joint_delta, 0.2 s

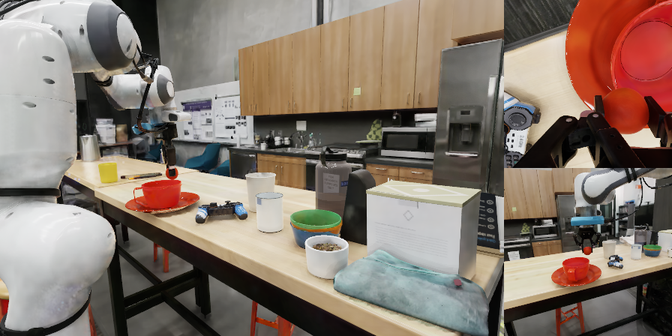R joints 7 6 23 -102 -5 110 67, 535 282 134, 4 -2 -100, 58 81 1, 44. Camera -180 -476 294, 84 51 -15, 51 -86 -4

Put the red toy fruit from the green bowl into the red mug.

R521551506572483458545460
